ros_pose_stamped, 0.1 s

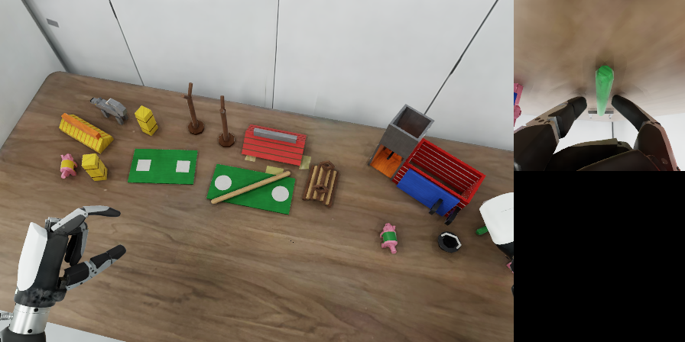R 561 -494 11, 42 -58 -70, 81 59 -1, 27, tips -8 131 178, -6 179 172, -12 129 110, -34 125 105, -51 127 109. L 312 219 196, 50 -83 -25, 66 17 74, 51, tips 56 119 171, 51 192 164, 41 132 105, 62 129 97, 78 128 96. Camera 169 -42 764, 46 10 -88, 22 -98 0
right_pose: {position: {x: 0.5614, y: -0.4942, z: 0.0108}, orientation: {x: 0.414, y: 0.823, z: -0.180, w: 0.346}}
right_gripper: {position: 0.0267}
right_thumb: {thumb_x: -0.0085, thumb_y: 0.1309, thumb_z: 0.1782}
right_index: {index_x: -0.0058, index_y: 0.1786, index_z: 0.1723}
right_middle: {middle_x: -0.0123, middle_y: 0.1292, middle_z: 0.1104}
right_ring: {ring_x: -0.0340, ring_y: 0.1249, ring_z: 0.1048}
right_little: {little_x: -0.0507, little_y: 0.1269, little_z: 0.1089}
left_pose: {position: {x: 0.3116, y: 0.2188, z: 0.1964}, orientation: {x: 0.642, y: 0.463, z: -0.050, w: 0.609}}
left_gripper: {position: 0.0512}
left_thumb: {thumb_x: 0.0557, thumb_y: 0.1190, thumb_z: 0.1715}
left_index: {index_x: 0.0515, index_y: 0.1918, index_z: 0.1642}
left_middle: {middle_x: 0.0407, middle_y: 0.1316, middle_z: 0.1052}
left_ring: {ring_x: 0.0623, ring_y: 0.1286, ring_z: 0.0973}
left_little: {little_x: 0.0779, little_y: 0.1280, little_z: 0.0958}

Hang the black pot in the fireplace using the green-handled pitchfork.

right_pose: {position: {x: 0.5637, y: -0.4963, z: 0.0068}, orientation: {x: 0.417, y: 0.821, z: -0.182, w: 0.345}}
right_gripper: {position: 0.0154}
right_thumb: {thumb_x: -0.0072, thumb_y: 0.1367, thumb_z: 0.1765}
right_index: {index_x: -0.0047, index_y: 0.1733, index_z: 0.1707}
left_pose: {position: {x: 0.3116, y: 0.2190, z: 0.1964}, orientation: {x: 0.642, y: 0.463, z: -0.050, w: 0.609}}
left_gripper: {position: 0.0495}
left_thumb: {thumb_x: 0.0558, thumb_y: 0.1188, thumb_z: 0.1715}
left_index: {index_x: 0.0515, index_y: 0.1920, index_z: 0.1642}
